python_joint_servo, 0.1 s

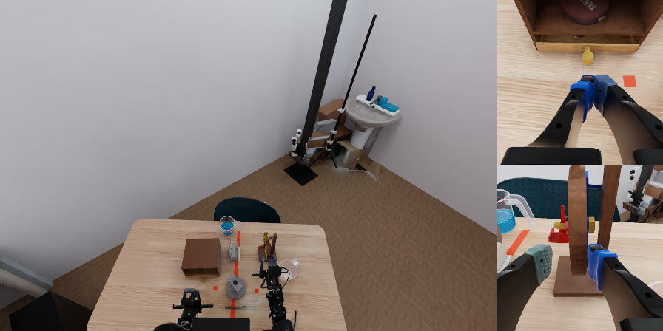R joints 9 21 -18 62 22 -3 28, 377 -161 124, 98 10 -16, 10 -99 -1, 33. L joints 20 -38 33 104 -40 35 -4, 224 162 102, 82 3 -57, 4 -100 1, 1. Camera -54 -70 1204, 71 1 -71, 2 -100 1
right.servo_j([0.162, 0.367, -0.306, 1.090, 0.378, -0.046, 0.484])
right.gripper.move(0.033)
left.servo_j([0.354, -0.668, 0.573, 1.816, -0.706, 0.607, -0.075])
left.gripper.move(0.001)

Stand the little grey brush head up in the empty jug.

right.servo_j([0.019, 0.433, -0.285, 1.234, 0.386, -0.054, 0.482])
right.gripper.move(0.034)
